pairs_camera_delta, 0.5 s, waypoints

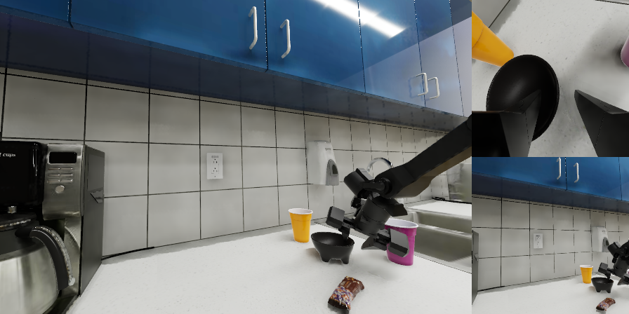R 359 260 538, 3 81 58, 84 30 -45, 42. Camera 286, -2 -100 8

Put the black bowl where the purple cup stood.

position x=+0 y=+7 z=+7 rotation rx=+0.1 ry=-0.3 rz=-0.1 grip=-2
